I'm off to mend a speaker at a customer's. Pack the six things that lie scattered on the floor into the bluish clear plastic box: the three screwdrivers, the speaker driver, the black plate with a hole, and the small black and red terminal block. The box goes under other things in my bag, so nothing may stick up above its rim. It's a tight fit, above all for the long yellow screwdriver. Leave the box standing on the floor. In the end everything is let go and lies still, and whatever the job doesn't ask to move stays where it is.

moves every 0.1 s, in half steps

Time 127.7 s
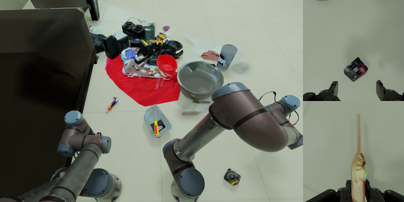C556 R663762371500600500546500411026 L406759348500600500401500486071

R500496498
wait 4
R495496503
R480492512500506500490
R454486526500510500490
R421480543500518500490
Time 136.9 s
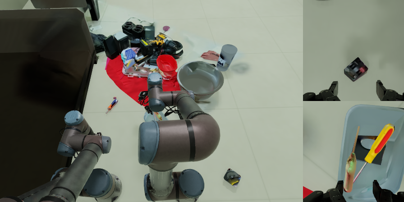C556 R499752400500600500423499437056 L406759348500600500401500486071

R498494500
R498496500
hold
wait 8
R498500502500498502500
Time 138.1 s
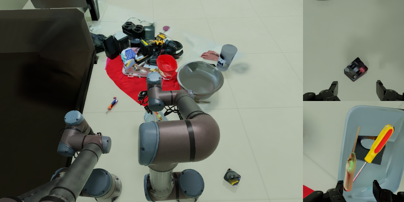C556 R499751400500600500423500436056 L406759348500600500401500486071

R491498508500490502500
R479496518500478502500
R461496530500464500500
R443496542500448500500
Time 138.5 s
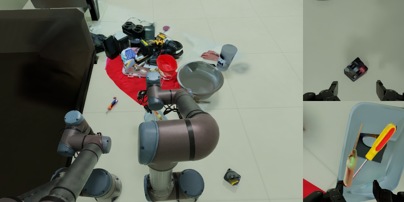C556 R498751401500600500427500432056 L406759348500600500401500486071

R425496552500432500500
R408496561500418500500
R393498566500406500500
R377500570500396500500
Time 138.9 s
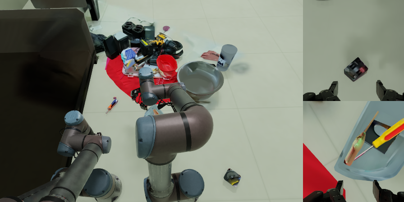C556 R488750408500600500450500414056 L406759348500600500401500486071

R363502568500388500500
R350506567500384500500
R341510561500380500500
R333512554500378500500
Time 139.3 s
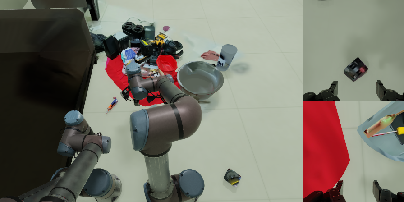C556 R472750416500600500494500400056 L406759348500600500401500486071

R330516547500378498500
R328520539500380498500
R331522530500384498500
R339524520498390498500
